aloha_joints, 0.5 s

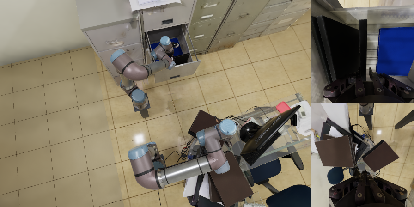R joints 95 -97 81 -89 -105 1, 482 -201 1243, 28 -24 -93, -1 97 -26, 1. L joints 118 -85 122 -141 -101 28, 410 615 896, 31 -6 -95, 2 100 -5, 30. Camera 39 -107 2306, 6 23 -97, 97 -26 0
[2.057, -1.489, 2.134, -2.457, -1.760, 0.484, 0.34, 1.658, -1.694, 1.420, -1.558, -1.836, 0.014, 0.01]

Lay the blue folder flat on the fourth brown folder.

[2.108, -1.471, 2.068, -2.278, -1.987, 0.496, 0.34, 1.658, -1.694, 1.420, -1.558, -1.836, 0.014, 0.00]
